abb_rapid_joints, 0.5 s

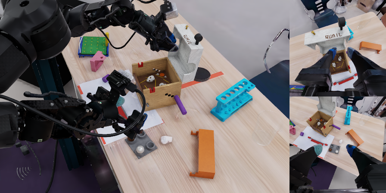R joints -77 37 30 131 32 15 -5, 160 -199 217, 74 33 -59, 41 -91 -1, 69. L joints -26 -5 43 97 -10 25 63, 371 -32 233, 73 -27 -63, -36 -93 -1, 31. Camera -18 -644 771, 29 62 -73, 91 -43 0
T_ROB_R: MoveAbsJ [-76.9,37.0,29.8,131.3,32.3,15.0,-5.3], vmax, fine, tool0;
T_ROB_R: g_MoveTo 68.7;
T_ROB_L: MoveAbsJ [-26.5,-4.9,43.5,96.6,-10.0,24.8,63.5], vmax, fine, tool0;
T_ROB_L: g_MoveTo 30.6;

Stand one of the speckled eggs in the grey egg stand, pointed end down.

T_ROB_R: g_MoveTo 69.7;
T_ROB_L: MoveAbsJ [-21.3,-9.9,43.7,89.8,-17.0,15.3,57.6], vmax, fine, tool0;
T_ROB_L: g_MoveTo 30.4;
